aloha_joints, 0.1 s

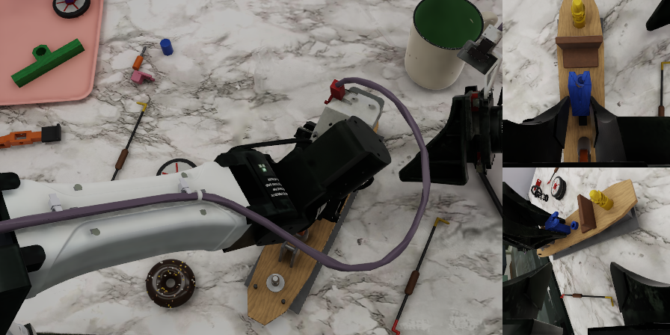R joints -2 98 53 -32 -64 -27, 287 -179 97, 16 89 -42, 58 -43 -69, 87. L joints -62 106 67 -13 -22 -26, 263 -57 74, 62 -31 -72, -45 -89 0, 28. Camera 1 -1 697, 41 6 -91, 4 -100 -5
[-1.087, 1.845, 1.174, -0.227, -0.392, -0.452, 0.32, -0.043, 1.708, 0.919, -0.555, -1.122, -0.468, 1.00]

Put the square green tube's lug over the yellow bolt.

[-1.106, 1.727, 1.224, -0.372, -0.401, -0.466, 0.31, -0.055, 1.704, 0.942, -0.503, -1.093, -0.453, 1.00]
